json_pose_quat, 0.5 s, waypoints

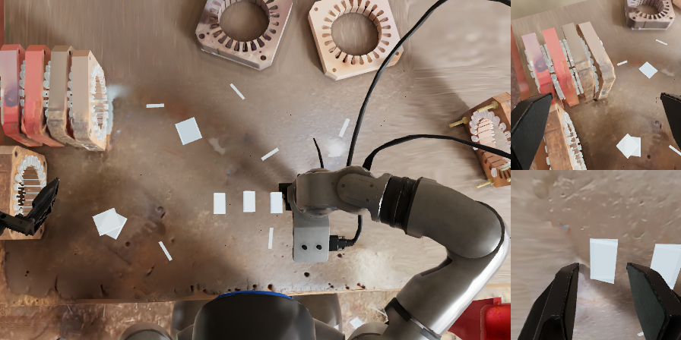R 209 -76 13, -2 -1 -100, -1 100 -1, 35. L 228 279 228, 73 -29 -61, -35 -94 3, 82. Camera 155 16 863, 12 -2 -99, 0 -100 2
{"right": {"position": [0.209, -0.076, 0.013], "rotation": [0.008, 0.005, -1.000, 0.007], "gripper": 0.035}, "left": {"position": [0.228, 0.279, 0.228], "rotation": [0.091, 0.885, -0.153, 0.431], "gripper": 0.082}}

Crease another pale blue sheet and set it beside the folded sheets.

{"right": {"position": [0.208, -0.110, 0.068], "rotation": [0.006, 0.008, -1.000, 0.003], "gripper": 0.056}, "left": {"position": [0.290, 0.214, 0.191], "rotation": [0.106, 0.894, -0.294, 0.321], "gripper": 0.050}}
